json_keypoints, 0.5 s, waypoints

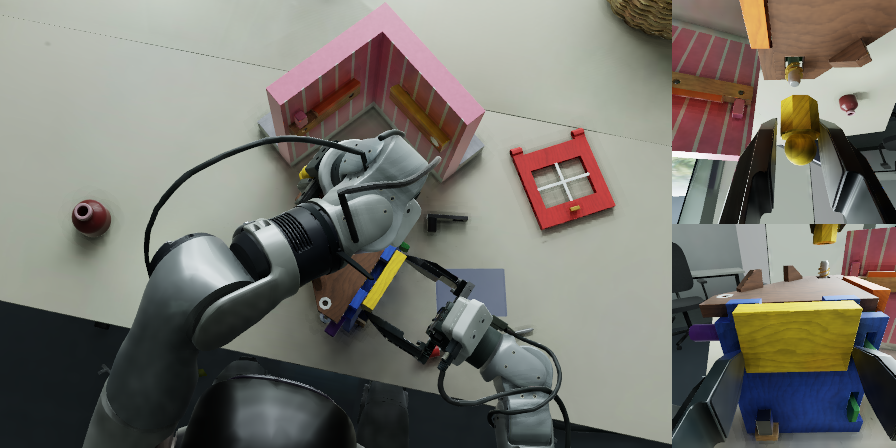R 224 -65 119, 37 93 2, 93 -37 -2, 71. L 308 39 207, 18 43 -89, -92 40 0, 25. Camera 77 -32 936, 25 5 -97, 20 -98 0
{"right": {"points": [179.7, -176.1, 116.8, 181.5, -47.7, 119.5, 266.4, -81.4, 118.1]}, "left": {"points": [286.0, -12.7, 312.8, 287.4, 47.5, 206.6, 328.4, 29.6, 206.4]}}

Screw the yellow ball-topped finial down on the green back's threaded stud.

{"right": {"points": [180.7, -176.7, 118.0, 201.3, -55.8, 119.2, 248.7, -74.6, 118.6]}, "left": {"points": [287.2, -24.4, 296.8, 298.9, 38.2, 194.5, 318.4, 31.0, 194.5]}}
